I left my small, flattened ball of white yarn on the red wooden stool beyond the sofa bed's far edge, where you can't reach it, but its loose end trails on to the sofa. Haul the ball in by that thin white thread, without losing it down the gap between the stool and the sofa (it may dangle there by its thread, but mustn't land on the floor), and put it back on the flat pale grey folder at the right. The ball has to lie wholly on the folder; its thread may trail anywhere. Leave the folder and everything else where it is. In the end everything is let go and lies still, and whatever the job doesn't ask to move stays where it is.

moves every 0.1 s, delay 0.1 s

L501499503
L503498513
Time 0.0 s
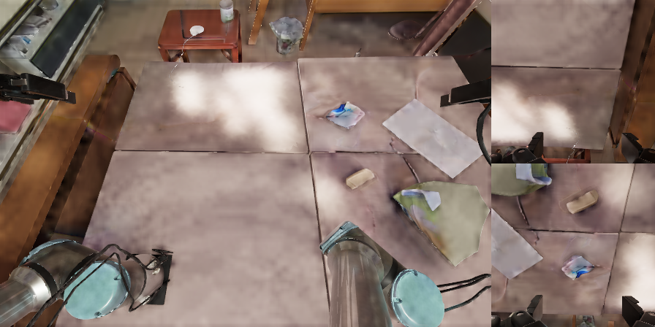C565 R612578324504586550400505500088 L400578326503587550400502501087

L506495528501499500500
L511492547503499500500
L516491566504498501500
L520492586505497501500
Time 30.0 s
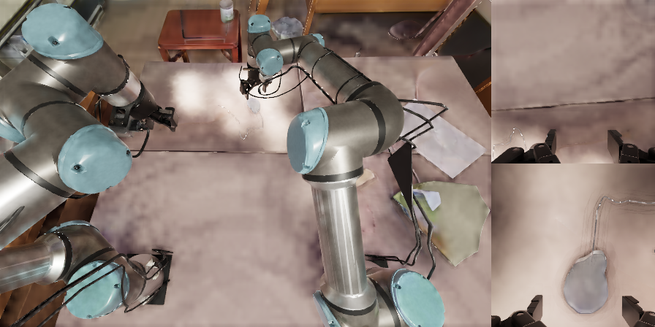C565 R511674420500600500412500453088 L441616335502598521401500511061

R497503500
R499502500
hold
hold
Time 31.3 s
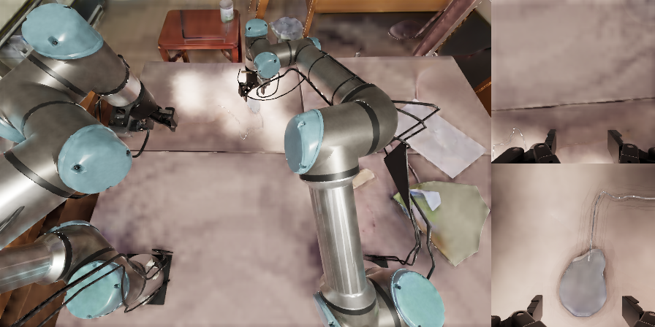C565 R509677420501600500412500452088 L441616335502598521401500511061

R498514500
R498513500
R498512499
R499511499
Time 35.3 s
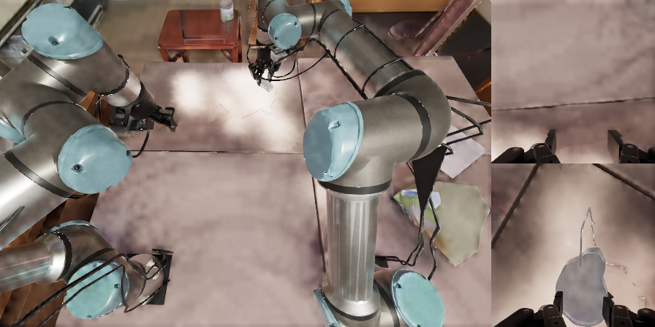C565 R519647414500600499412500452046 L441616335502598521401500511061

R502490500
R501494501
R501497501
hold
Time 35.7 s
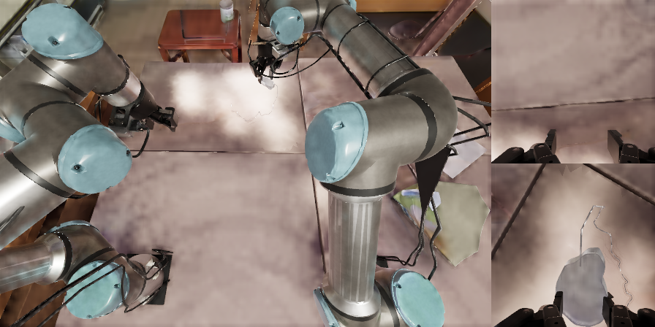C565 R520643413500600499412500452046 L441616335502598521401500511061

hold
R499502501
R499502500
R499502500
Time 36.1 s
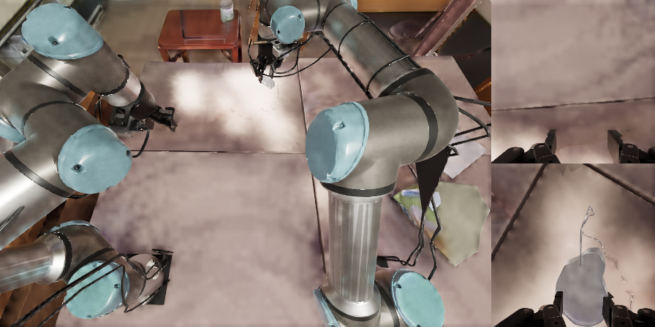C565 R520643413500600500412500452046 L441616335502598521401500511061

R499502500
R499503500
R500503500
R500503499
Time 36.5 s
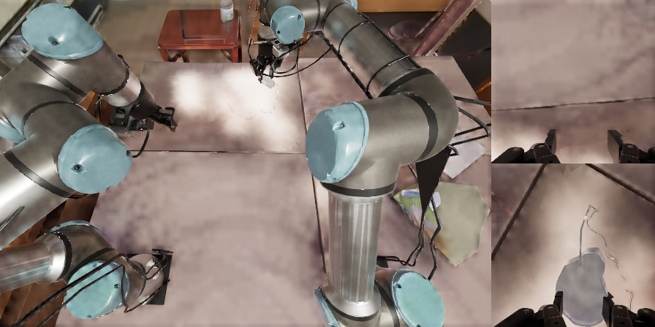C565 R520643414500600500412500452046 L441616335502598521401500511061

R500501499
hold
hold
hold
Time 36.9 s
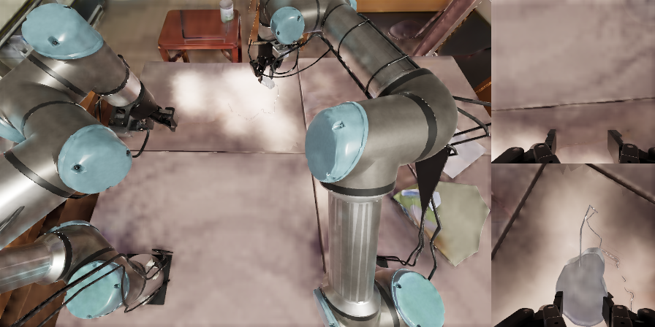C565 R520643413500600500412500452046 L441616335502598521401500511061

hold
hold
hold
hold
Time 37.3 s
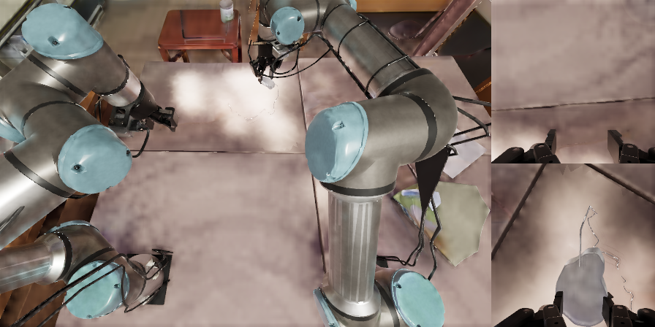C565 R520644413500600499412500452046 L441616335502598521401500511061

hold
hold
hold
hold
hold
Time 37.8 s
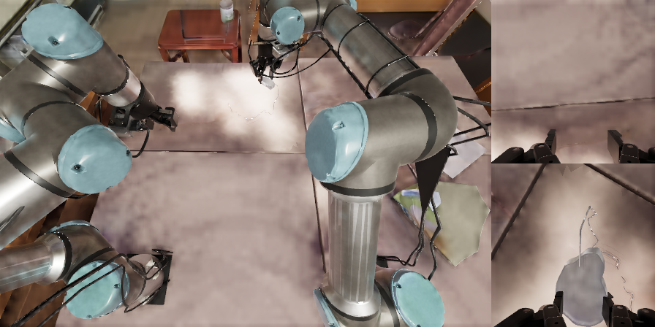C565 R520644413500600499412500452046 L441616335502598521401500511061

hold
R509501503501502500490
R534505511501506500490
R574510521500512500490
